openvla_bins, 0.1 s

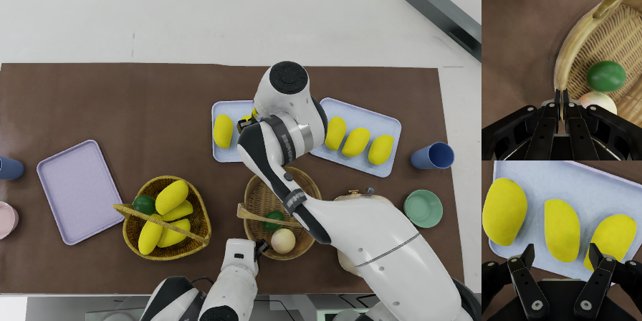R 53 -104 789, -11 12 99, 94 -32 14, 76. L 40 252 746, 22 -7 97, 71 -68 -21, 6. Camera 851, 2 -16 -99

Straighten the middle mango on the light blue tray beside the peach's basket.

127 129 139 128 128 128 221 128 128 128 128 128 128 0
